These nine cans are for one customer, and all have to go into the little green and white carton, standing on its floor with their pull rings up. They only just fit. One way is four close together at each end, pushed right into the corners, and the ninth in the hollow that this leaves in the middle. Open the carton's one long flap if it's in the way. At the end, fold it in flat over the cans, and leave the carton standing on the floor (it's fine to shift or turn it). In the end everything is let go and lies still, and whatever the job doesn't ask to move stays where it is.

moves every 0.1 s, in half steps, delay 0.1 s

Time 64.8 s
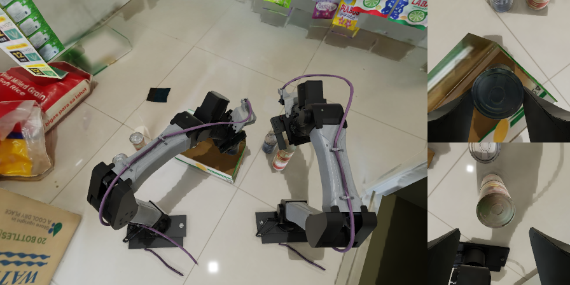C561 R563672350496593536597494524082 L516677355564572527536503407053

R500562514466500500500 L505570513484500514490
R499554510470500500500 L501578506489500509490
R499546510476500501500 L498582504496500504490
R499528506484500500500 L489588493
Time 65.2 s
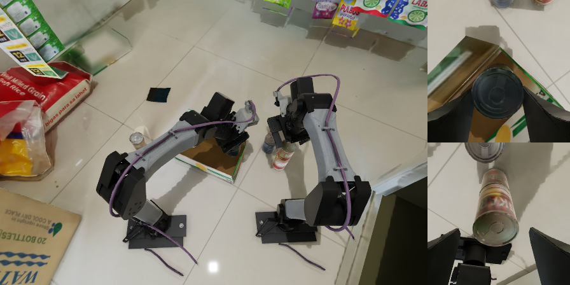C561 R563681352496598520597499525082 L519685358563573526536502407053

R500516502492500501500 L480594484493500507490
R500508502 L482582484493500507490
R500506502 L489570489493500505490
R500506500 L493562493493500507490
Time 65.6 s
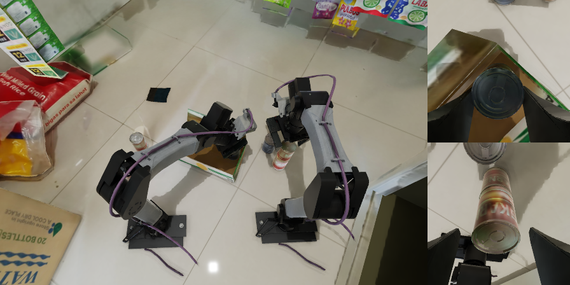C561 R563682352496598518597500525082 L518695358564572527536502407053

R502506500 L493552491491500507490
R502506500 L495544491491500507490
R500506502 L499538492493500507490
R502506502 L505536495493500507490
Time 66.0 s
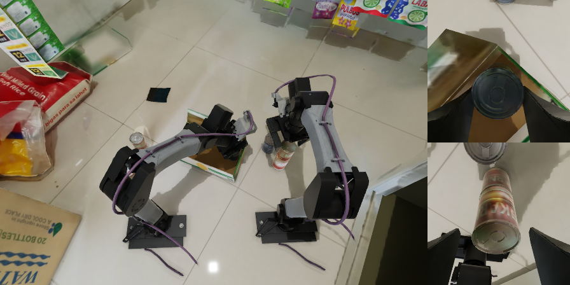C561 R563682352496598518597500525082 L519697358563573526536502407053

R502506502 L500532496493498507490
R502506502 L502526500495498505490
R502506502 L505518505
R502506502 L507518507
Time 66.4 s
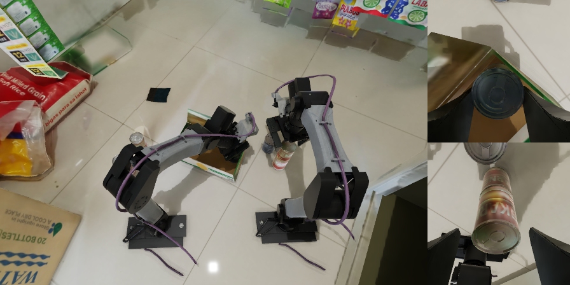C561 R563682352496598518597500525082 L520700357563574524535501406053

R502506502 L505516507
R502504500 L503510506
L503506506
L504506504
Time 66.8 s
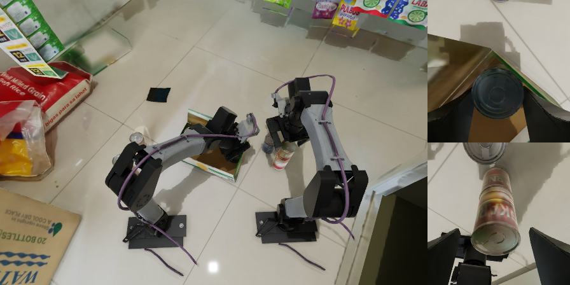C561 R563683352496599517597500525082 L521701358562575524536500407053

L504506504
L502506504
L502506504
L502506504
L502506504
L502506504
L502504504
L502504504
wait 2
